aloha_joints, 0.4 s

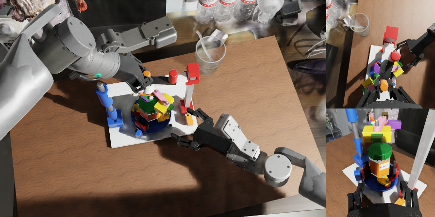R joints 9 59 -56 -107 43 -11 -3, 403 -89 167, 69 68 -25, 70 -71 0, 71. L joints -118 24 119 -82 -84 40 -40, 476 -16 348, 9 -49 -87, -98 -17 0, 16. Camera 169 19 1042, 31 -7 -95, -23 -97 0
[-2.055, 0.416, 2.077, -1.437, -1.458, 0.691, -0.704, 0.22, 0.150, 1.030, -0.983, -1.870, 0.744, -0.189, -0.059, 0.99]

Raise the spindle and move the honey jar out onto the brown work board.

[-2.056, 0.420, 2.072, -1.437, -1.458, 0.688, -0.703, 0.06, 0.150, 1.030, -0.983, -1.870, 0.744, -0.189, -0.059, 1.00]
